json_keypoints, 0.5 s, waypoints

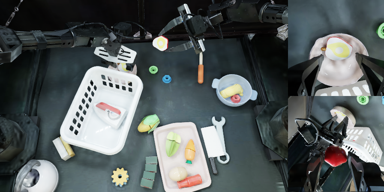R 263 -70 187, -7 87 -49, -76 -37 -54, 46. L 273 80 36, 16 -21 -96, -40 -90 13, 61. Camera -226 4 791, 44 0 -90, -4 -100 -2
{"right": {"points": [271.5, -174.0, 246.0, 287.8, -57.6, 205.1, 237.7, -81.8, 169.7]}, "left": {"points": [253.4, 105.7, 151.8, 256.7, 43.3, 41.6, 289.5, 116.7, 30.9]}}

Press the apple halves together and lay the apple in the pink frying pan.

{"right": {"points": [271.5, -174.1, 245.9, 284.6, -59.2, 203.0, 240.8, -80.2, 172.0]}, "left": {"points": [254.0, 108.4, 146.9, 257.1, 46.1, 36.6, 289.8, 119.9, 25.9]}}
